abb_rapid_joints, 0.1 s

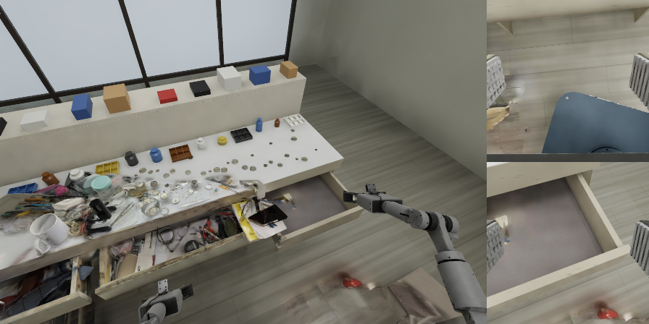R joints -99 95 111 -100 24 45 -12, 598 -438 128, 74 -1 -67, 1 -100 3, 81. L joints 96 113 -46 -77 39 68 -84, 282 239 -5, 43 13 -89, 29 -96 0, 81. Torso joints 257. Base. Camera 60 3 858, 69 0 -72, 0 -100 1
T_ROB_R: MoveAbsJ [-99.1,95.4,111.0,-100.0,24.4,44.7,-11.9], vmax, fine, tool0;
T_ROB_R: g_MoveTo 80.6;
T_ROB_L: MoveAbsJ [96.1,113.0,-45.7,-77.3,38.7,68.0,-84.3], vmax, fine, tool0;
T_ROB_L: g_MoveTo 80.6;
Set_torso [257.0];
Set_base [0.0,0.0,0.0];

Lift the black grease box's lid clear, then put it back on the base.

Set_base [9.6,-0.4,-1.1];
